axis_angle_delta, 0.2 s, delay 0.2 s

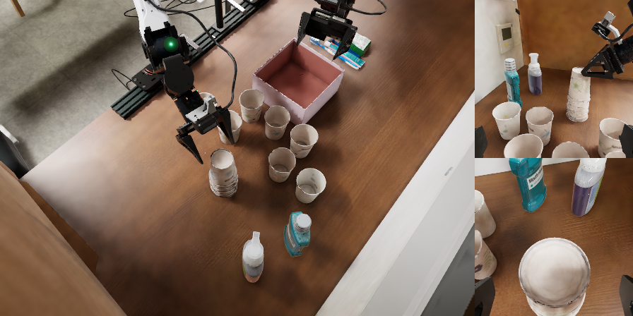R 380 -407 177, 79 -18 -59, -22 -97 0, 82. L 405 -71 250, 24 -97 -1, -97 -24 2, 91. Camera 665 -661 871, -30 35 -89, 76 65 0

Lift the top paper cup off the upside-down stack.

right position: 1.3 -0.3 -1.0; rotation: 0.09 0.11 -0.99 0.9; gripper: 8.1
left position: 0.0 0.0 0.0; gripper: 9.2
